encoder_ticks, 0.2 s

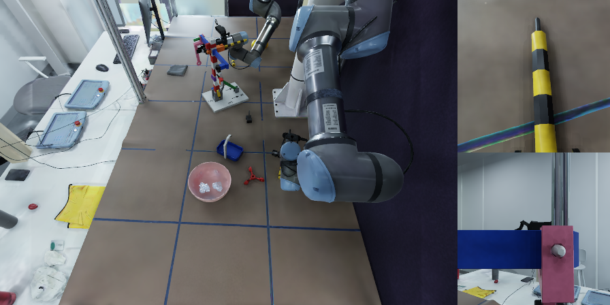R joints 28 -62 80 8 51 23, 596 -132 281, 87 49 1, 49 -87 1, 18. L joints -3 -65 -101 -180 -99 15, 105 438 27, -13 -49 -86, -96 27 0, 50. Camera 360 1117 1016, 3 -58 -82, -100 -4 -2
2367,1346,2962,2137,2631,2305,18,2018,1313,902,-3,919,2213,50

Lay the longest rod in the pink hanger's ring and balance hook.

2367,1346,2962,2137,2631,2305,18,2022,1305,907,-2,923,2212,51
